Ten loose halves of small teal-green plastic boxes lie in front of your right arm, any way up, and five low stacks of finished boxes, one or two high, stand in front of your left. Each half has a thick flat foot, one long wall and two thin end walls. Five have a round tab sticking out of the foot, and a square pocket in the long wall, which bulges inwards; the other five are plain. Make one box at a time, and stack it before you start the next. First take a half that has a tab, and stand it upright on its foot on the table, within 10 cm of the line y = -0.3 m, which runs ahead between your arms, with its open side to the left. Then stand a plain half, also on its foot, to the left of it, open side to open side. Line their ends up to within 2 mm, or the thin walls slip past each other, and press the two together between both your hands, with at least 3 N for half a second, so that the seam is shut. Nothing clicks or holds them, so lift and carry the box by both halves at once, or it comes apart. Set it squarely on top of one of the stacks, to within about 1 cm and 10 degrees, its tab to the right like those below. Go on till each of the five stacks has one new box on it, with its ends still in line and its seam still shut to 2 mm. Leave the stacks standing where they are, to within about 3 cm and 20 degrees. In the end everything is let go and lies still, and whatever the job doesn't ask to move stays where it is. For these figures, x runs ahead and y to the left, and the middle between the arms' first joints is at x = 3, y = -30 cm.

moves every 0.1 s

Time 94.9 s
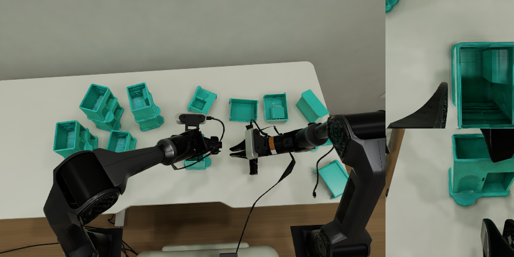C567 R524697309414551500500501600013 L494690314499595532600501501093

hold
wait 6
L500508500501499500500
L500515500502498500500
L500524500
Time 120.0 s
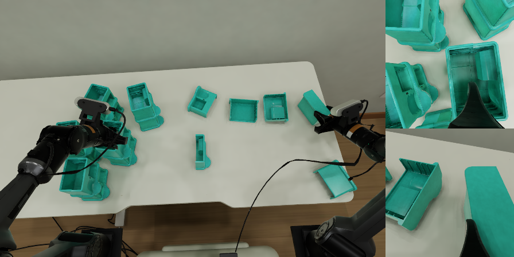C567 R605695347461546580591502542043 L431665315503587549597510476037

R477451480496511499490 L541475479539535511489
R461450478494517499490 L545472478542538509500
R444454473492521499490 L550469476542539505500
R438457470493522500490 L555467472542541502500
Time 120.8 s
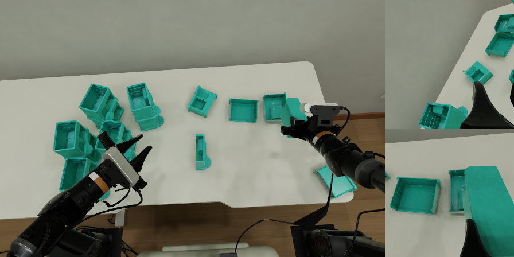C567 R571670326489564576599513503043 L466642297565523572548562437031

R435461467490511530490 L557473457515545497500
R433462466486510536490 L542481467509536498500
R432460469482509541490 L522490482503520499500
R433458471479508545490 L509497492500509499500
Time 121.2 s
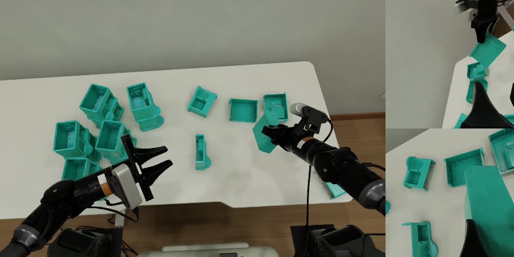C567 R550661313471573562586548484043 L480635287588514545523570432031

R433458472476506545490 L502501499498503499500
R434458472475503545490 L501502501
R438458474473501542490 L500501502
R441459475472499541490 L500501502
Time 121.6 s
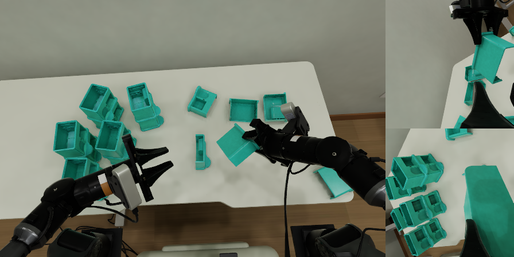C567 R528651301438569537554572457043 L480635286589514543522569431031

R444460477471497540490
R448463480470497538490
R461468487477498531490
R472473494484499524490
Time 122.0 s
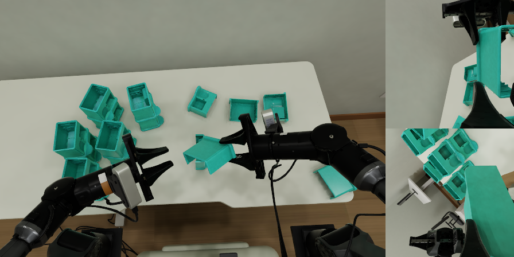C567 R512641293413548513527568433043 L480635287589514543523568430031

R486482501493500513490
R494490505499501506490
R499494507503502501490
R501496507504502500490
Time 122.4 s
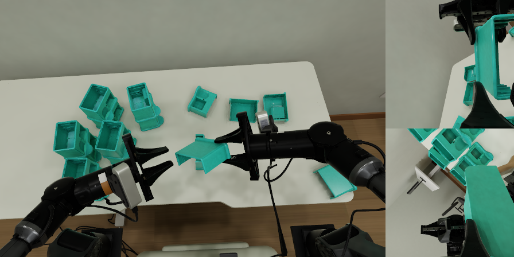C567 R509639292409541509523566428043 L480635287589514543523568430031

R501496507504502500490
R501496507504502500490
R501497507503502500490
R501498506502502500490
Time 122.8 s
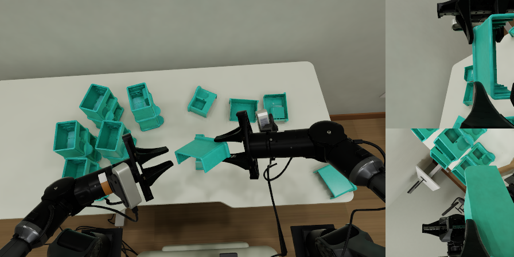C567 R509638293409541510522567429043 L480635287589514543523568430031

R501499505
R501500503
R501500502
hold
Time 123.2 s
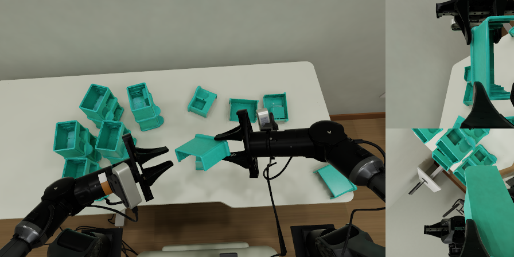C567 R509638294409541511522568430043 L480635287589514543523568430031

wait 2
L509502505499500499500
L518505510498500497500
L526506515499499497500
L529507519
